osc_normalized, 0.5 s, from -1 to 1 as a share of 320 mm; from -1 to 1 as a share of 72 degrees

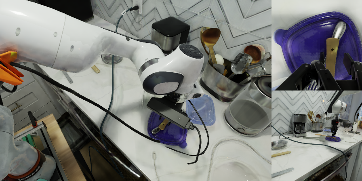R 539 -231 55, -6 -1 -100, -30 95 1, 38. Camera 237 -420 654, 38 51 -77, 80 -60 0

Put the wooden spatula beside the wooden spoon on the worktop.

[0.002, 0.001, -0.049, -0.003, -0.005, -0.002, 0.22]
